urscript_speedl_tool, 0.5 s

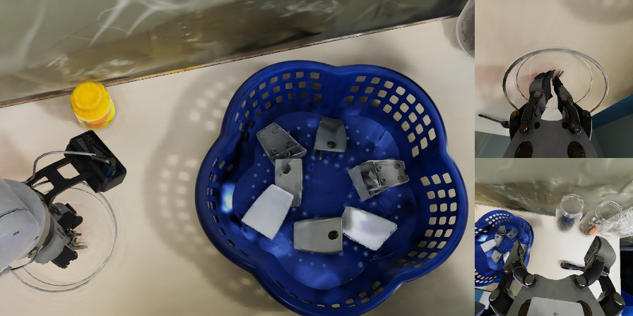R 347 692 319, -30 58 76, 92 -2 38, 121. L -212 892 167, 11 99 10, 67 0 -74, 1. Camera 918, 0 96 29, 100 0 0

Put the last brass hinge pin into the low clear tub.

speedl(in_tool([0.000, 0.000, 0.000, 0.00, 0.00, 0.00]), a=5) # right
rq_move(0) # right
speedl(in_tool([0.001, 0.001, 0.001, 0.00, -0.01, 0.00]), a=5) # left
rq_move(208) # left
